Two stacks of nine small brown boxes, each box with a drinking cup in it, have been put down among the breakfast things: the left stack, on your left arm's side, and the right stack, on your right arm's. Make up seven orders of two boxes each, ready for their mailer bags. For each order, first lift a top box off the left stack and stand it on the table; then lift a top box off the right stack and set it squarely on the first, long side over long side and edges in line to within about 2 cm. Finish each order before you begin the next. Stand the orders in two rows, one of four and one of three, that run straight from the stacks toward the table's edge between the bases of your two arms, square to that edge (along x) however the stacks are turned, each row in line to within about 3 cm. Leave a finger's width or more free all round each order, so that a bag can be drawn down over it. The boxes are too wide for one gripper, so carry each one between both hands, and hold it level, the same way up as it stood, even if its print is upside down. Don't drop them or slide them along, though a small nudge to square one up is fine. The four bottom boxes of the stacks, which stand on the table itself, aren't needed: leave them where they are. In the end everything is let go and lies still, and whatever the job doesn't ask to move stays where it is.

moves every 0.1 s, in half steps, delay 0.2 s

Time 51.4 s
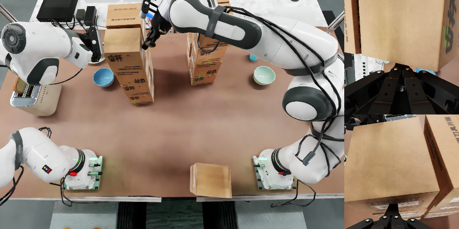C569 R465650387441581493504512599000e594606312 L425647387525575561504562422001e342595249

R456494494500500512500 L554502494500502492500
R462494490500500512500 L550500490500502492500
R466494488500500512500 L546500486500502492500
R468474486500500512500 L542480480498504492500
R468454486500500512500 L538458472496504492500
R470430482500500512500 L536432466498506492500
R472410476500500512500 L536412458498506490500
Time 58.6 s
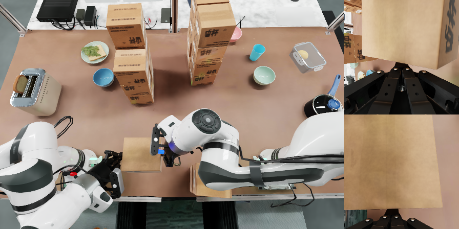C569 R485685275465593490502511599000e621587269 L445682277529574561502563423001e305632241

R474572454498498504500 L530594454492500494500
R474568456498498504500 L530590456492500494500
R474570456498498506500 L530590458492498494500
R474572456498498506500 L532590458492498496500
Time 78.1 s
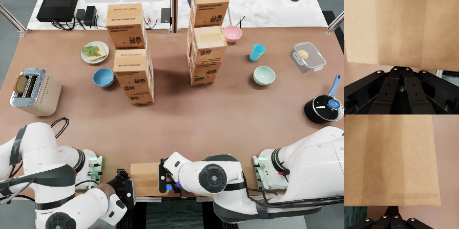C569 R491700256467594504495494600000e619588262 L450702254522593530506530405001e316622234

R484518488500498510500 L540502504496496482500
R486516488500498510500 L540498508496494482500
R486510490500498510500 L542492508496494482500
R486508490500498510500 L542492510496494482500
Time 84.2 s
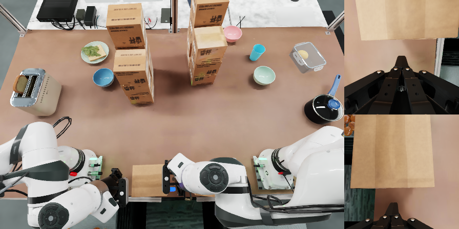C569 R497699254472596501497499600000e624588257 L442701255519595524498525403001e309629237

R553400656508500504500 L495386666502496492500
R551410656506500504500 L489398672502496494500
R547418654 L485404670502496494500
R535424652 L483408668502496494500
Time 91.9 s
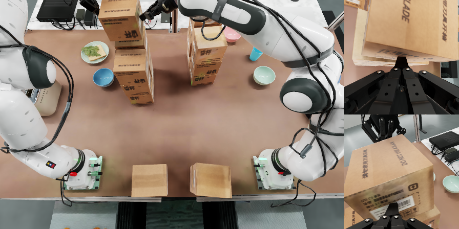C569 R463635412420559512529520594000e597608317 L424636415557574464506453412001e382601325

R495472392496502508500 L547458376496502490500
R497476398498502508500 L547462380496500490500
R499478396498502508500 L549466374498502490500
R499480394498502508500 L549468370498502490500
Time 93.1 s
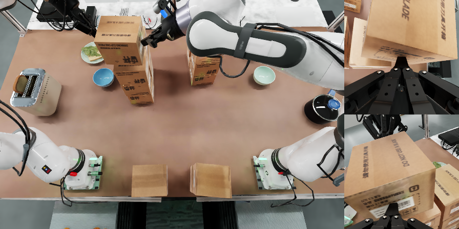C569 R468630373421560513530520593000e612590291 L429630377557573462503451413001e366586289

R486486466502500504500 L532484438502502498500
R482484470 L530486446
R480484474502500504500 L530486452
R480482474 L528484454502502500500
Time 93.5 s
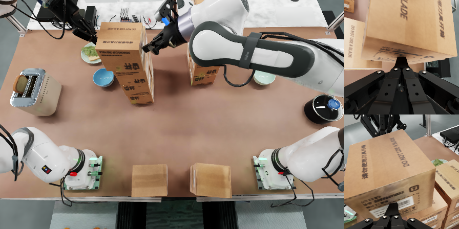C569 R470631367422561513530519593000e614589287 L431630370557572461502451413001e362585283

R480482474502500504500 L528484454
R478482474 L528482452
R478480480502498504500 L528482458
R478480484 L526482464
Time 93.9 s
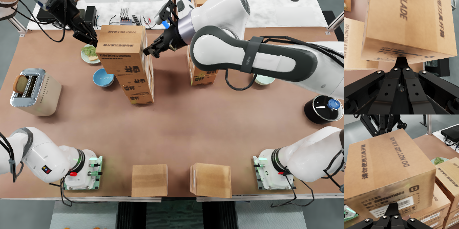C569 R470631364422562512530519593000e615588285 L431630367556572460501451413001e361585281

R476480490 L526482468
R476480492 L528482472
R476480492 L528482472
R476480492 L528482472
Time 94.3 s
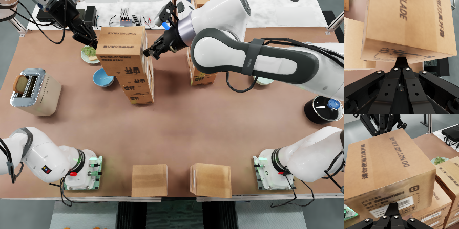C569 R471631363423562512530519594000e616588285 L431630366556572460501451413001e360585280

R476480492 L528482472
R476480492 L528482474
R476480492 L528482474
R476480492 L528482474
R476480492 L528482474
R476480492 L528482474
R476480492 L528482474
R478482472500498504500 L530484456504500502500
R480482454500496502500 L532486438504502504500
R486486426500494498500 L535490412506504506500
R489490404500490494500 L537494392506504506500
R489488410500490496500 L537492398506502504500
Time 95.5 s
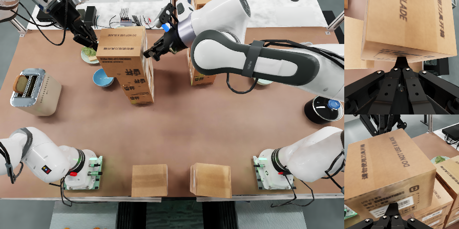C569 R471632361423563512529518594000e616588284 L432631363554574459502450413001e359585278

R491494408500490494500 L535502394506502504500
R493502410500490494500 L535510392506502504500
R491506412502490494500 L533518394506502506500
R491516414502488492500 L535528394506504506500
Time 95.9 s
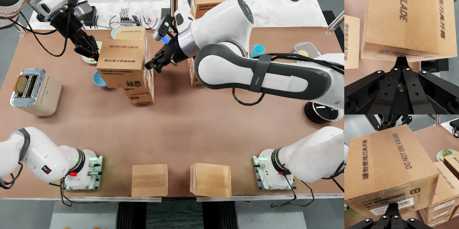C569 R473634348427568508526517595000e620587278 L433633352550576458501451413001e355586271

R491520414502486492500 L533536394508504508500
R491522420502488492500 L533538402508502508500
R492528426502488492500 L533546406508502508500
R492532430502486492500 L533552410508502508500
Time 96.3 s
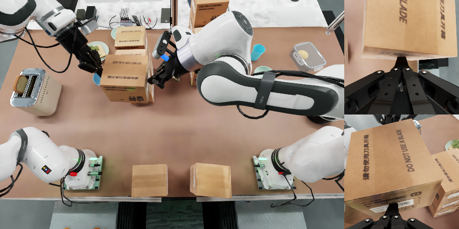C569 R475640336432573503521515597000e622586274 L435639339544578457501451413001e351588263

R490532434502486492500 L531552418508502508500
R488538440502486492500 L531558424508502508500
R486544444502484492500 L532562428508502508500
R484544448502484494500 L530558434508502508500
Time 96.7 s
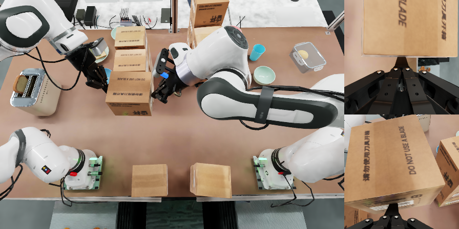C569 R478649326439579499516514598000e623586271 L438648329539581456501452412001e348590258

R480548452502484494500 L530562440508502508500
R476554454504482496500 L530564444508502508500
R470556460502482496500 L530562448508502506500
R464562462502482498500 L532564452508502506500
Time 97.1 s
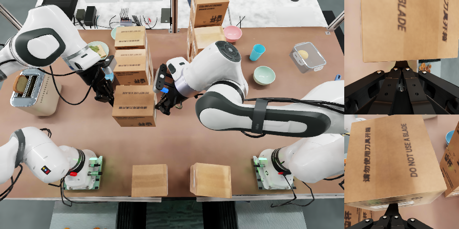C569 R481659318446584496512513598000e623586271 L440660320532583455500452412001e347591256

R460568468502482498500 L534566454506502504500
R454568472502482500500 L536564458504502504500
R454570474502484502500 L542566460
R454570474502484504500 L548568462500502500500
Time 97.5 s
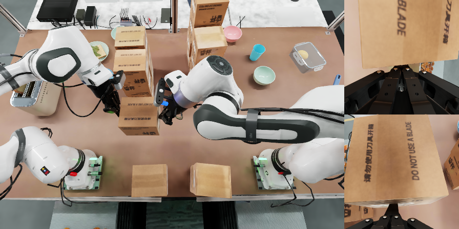C569 R483671312452588493507512599000e621587272 L442672314527585455500453412001e347591256

R454568474504486504500 L554568464
R454568472502488508500 L554572466
R452568470502490510500 L554574468498502492500
R450564472500492514500 L552570470498502490500
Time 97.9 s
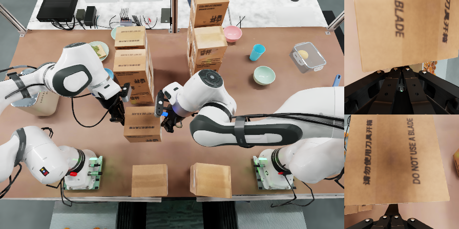C569 R485685308458590491502511599000e618587275 L444685309523586455500454411001e348590257

R448564472500494514500 L550570470500502490500
R448564472500496516500 L550570472500502492500
R446562472498496516500 L550568474500502492500e548486526
R444564472498496516500 L548570474500502492500
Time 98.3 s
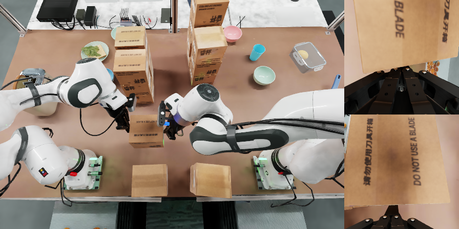C569 R487699304459591491501510599000e614588278 L446699305522586454500453412001e352588261

R444566472498498516500 L548572476500502492500
R442564474498498516500 L546570478500500492500
R440568474498498516500 L544572478500500492500
R440570476498498514500 L544574478500500492500
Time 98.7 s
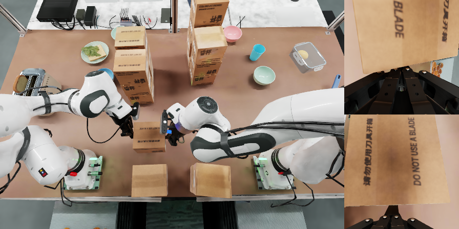C569 R488712300459591491501510599000e609590282 L447712301522586454499453412001e358586265

R438566478500498514500 L544570478502502492500
R438560482500498514500 L544562480502502492500
R438550486500498514500 L544550482500502492500
R438538492500500512500 L544538484500502492500
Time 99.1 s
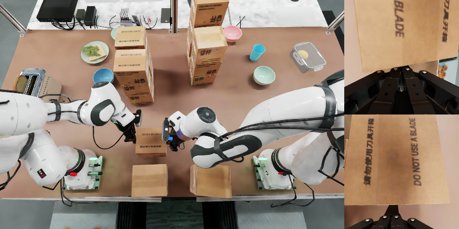C569 R489725296459591490501511599000e601593288 L447725297523586454499453412001e367585272

R438520498502500512500 L544522490500502492500
R436512502502500512500 L546514492500500492500
R436508502502500512500 L548508494500500492500
R434506502500500512500 L548504496500500492500
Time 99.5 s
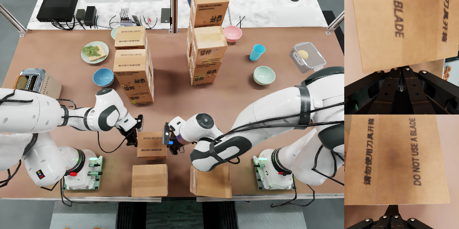C569 R489734294459590490500511599000e595597292 L447734295522586454499453412001e374585278

R434502504500502512500 L550500498500502492500
R432502504500502512500 L552500500500502492500
R432502506500502512500 L554500500500502490500
R430504504500502512500 L554502500500502490500
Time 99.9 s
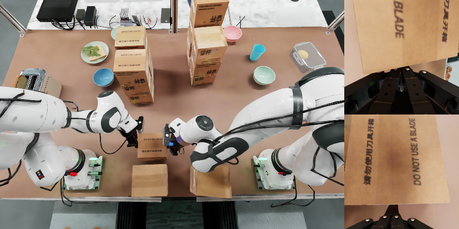C569 R489737293459591491500510600000e593598292 L448737294522586454499453412001e378585280

R428502504500502514500 L554500500500500490500
R428496504500502514500 L554496500498500490500
R428492506498502514500 L554490500498500490500
R430488506498502512500 L556484500500500490500
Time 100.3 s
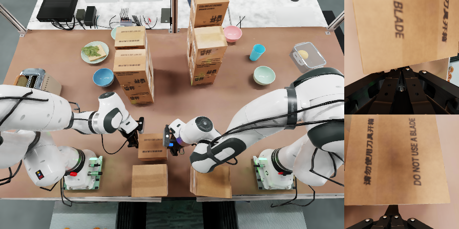C569 R489739293459591491500510600000e591599293 L448739294522586454499453412001e380585281

R432488506498500512500 L558480502500500490500
R432488506498500512500 L558480502500500490500
R432488506498500512500 L558480502500500490500
R432488506498502512500 L558480502500500490500
R432488506498502512500 L558480502500500490500
R432488506498502512500 L558480502500500490500
R432488506498502512500 L558480502500500490500
R432488506498502512500 L558480502500500490500
R432488506498502512500 L558480502500500490500
R456498504498500506500 L534488496500502494500
R482510504496500500500 L512498490498504498500
R502500504 L492488488
R520488504 L472478488
R526460504 L464448490
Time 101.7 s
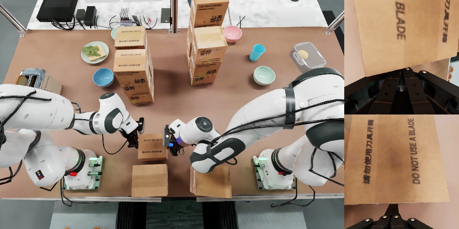C569 R489740293459591491500510600000e591600293 L447740294521586454499453412001e381586282

R528430504 L464418492
R532390524 L470372512
R540360544 L474340530502498494500
R556346572506496502500 L474320554504496494500
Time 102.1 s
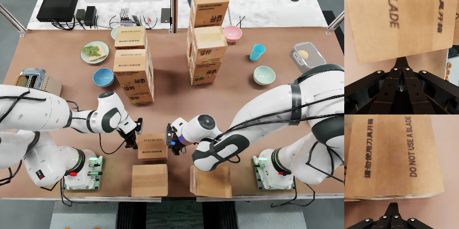C569 R492737294459590489501512599000e596597294 L444737293519585451497451413001e377585279

R569342594508496502500 L474312572506494494500
R581350605510498504500 L481314590506496496500
R583354607510500506500 L489320600
R583360609510502510500 L505332608
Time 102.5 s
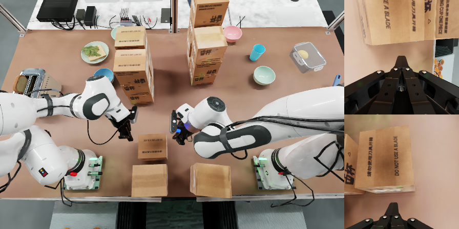C569 R501715307459590488501513599000e613589278 L442711303522585452496452413001e359586265

R581366609508502514500 L519342614
R581372611506502516500 L539352618500494502500
R581378611506502518500 L555362622500490500500
R581384613506502520500 L575378624500484496500
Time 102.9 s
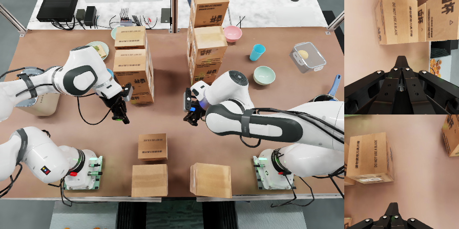C569 R513698323457590493504510599000e624587262 L444689317525585454496454411001e355587261

R581388615506502520500 L587390625500482492500
R581394617506502522500 L601398625500478488500
R581396619506500522500 L615402625500474482500
R579398625506500522500 L623408629500470476500
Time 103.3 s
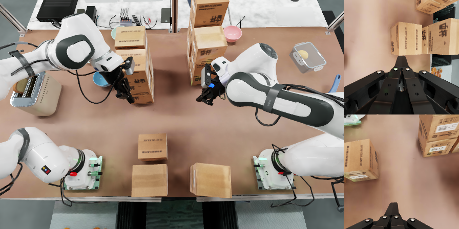C569 R528683341451587497508508599000e630588254 L454671334533586460502457410001e360586268

R577398631508500520500 L627414635502468474500
R577402641508500520500 L627424639504466472500
R577408647508500518500 L625428645504464470500
R573418656508498516500 L621436651504464468500
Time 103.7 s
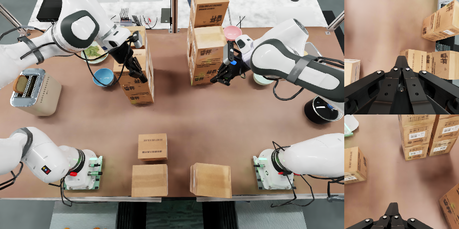C569 R543671359443582501513507599000e632588254 L470658353549581469511459410001e368585277

R567428668506498516500 L617442655506464468500
R561440680506498514500 L609450663506464468500
R557446690504496514500 L605454667506464468500
R549454698504496512500 L599462673506466468500
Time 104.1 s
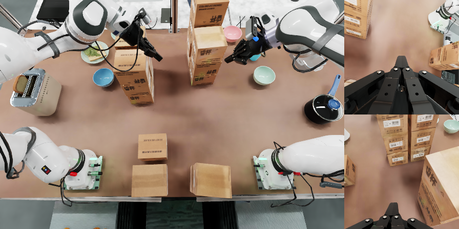C569 R558659378437577507517505598000e632587261 L487650375566573484522460411001e376585286

R543456706506496512500 L593466679506468468500
R535462712506494510500 L587474685508472468500
R527464714506494510500 L581478689510472468500
R513470718504492506500 L575486694510474470500
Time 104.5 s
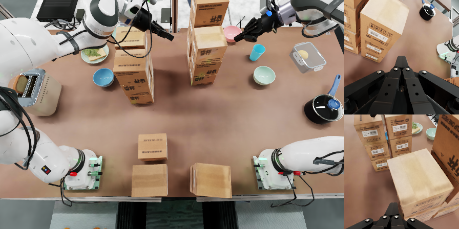C569 R568653403433573510521505598000e631586278 L499647399578562501534459415001e385589298

R503476722504490504500 L573490696510476472500
R487488712504490502500 L567496684510482474500
R475496702502492502500 L563500676508484476500e559606626
R465504666502494502500 L553502644508490480500e545598608
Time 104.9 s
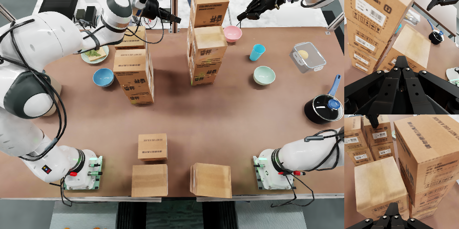C569 R573648429431572511520505598000e630591302 L508648425584552516541457420001e395597311

R461506634502494502500 L545500616506494482500
R469502590502494502500 L533488576504496486500
R476496556502494502500 L524476546502498488500
R484490534504496502500 L518468524500500488500
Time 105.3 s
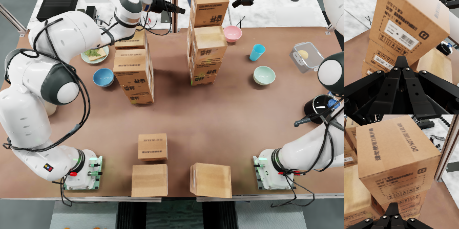C569 R570650450431572510519505598000e628602323 L513653444585548522544458421001e403609325

R488488524 L512464512500500490500
R488490518 L510468508498500490500
R488494516 L508472506498500490500
R490496516 L506480506498500492500
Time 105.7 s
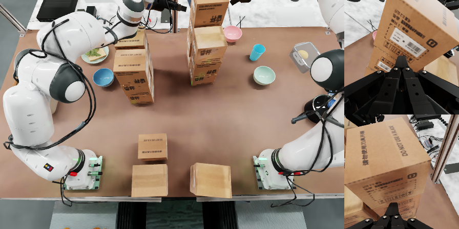C569 R569650453431572510519504598000e627606328 L515652448586546523544459420001e404612328

R494498516 L504490506
R498496512 L502498504
R502496508
R502496502 L504502498
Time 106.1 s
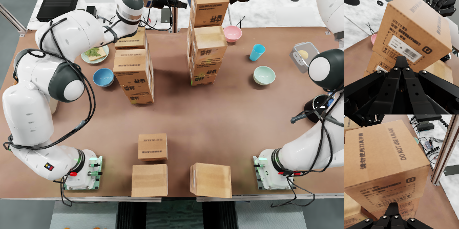C569 R567650455431571510518504598000e627607329 L515649449587543523543457421001e404613328

R502496498
R500498496
R500498496
R500500496
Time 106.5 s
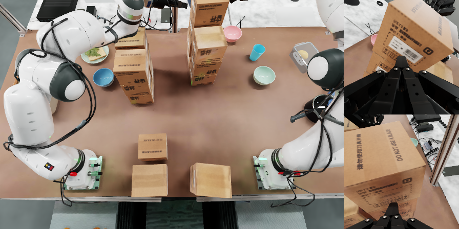C569 R567649456430571510517503598000e627608330 L516649449587543523542456421001e404613329

R500500496
R500500496
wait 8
R490500502 L510500508500498504500
R478498506498502500500 L526502518500498506500
R464498508 L542504522500498506500
R456500512 L552508528502498506500
R450498512 L554514522
R446498512504500502500 L552514516504500504500
